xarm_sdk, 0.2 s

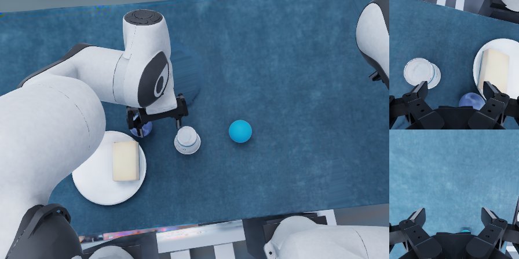R 382 -400 302, 0 0 -100, -100 -1 0, 85. L 338 67 123, -42 6 -91, -12 99 12, 85. Camera 125 10 994, 22 -3 -97, -15 -99 0
right.set_servo_cartesian([382.1, -400.1, 301.6, 180.0, 0.1, -89.3])
right.set_gripper_position(849)
left.set_servo_cartesian([338.4, 66.9, 122.9, 172.6, -23.9, -169.9])
left.set_gripper_position(848)

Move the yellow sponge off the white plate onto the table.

right.set_servo_cartesian([382.3, -400.2, 301.7, 180.1, 0.1, -89.2])
left.set_servo_cartesian([340.2, 105.4, 124.9, 179.3, -26.8, -177.4])
left.set_gripper_position(850)
